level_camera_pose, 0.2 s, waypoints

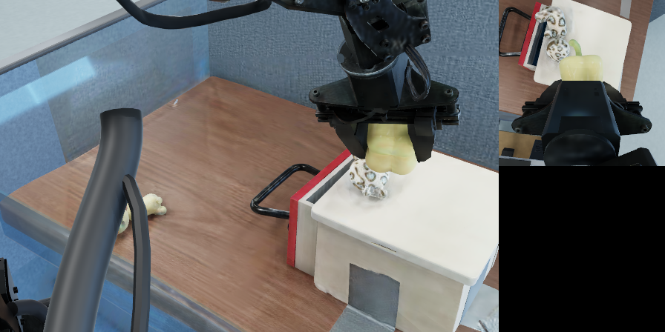R 105 251 387, 33 89 33, 91 -20 -37, 40. Camera 449, 0 58 81, 100 0 0
R526563347533589533591480463040

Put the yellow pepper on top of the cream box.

R534565351534588532590479461000
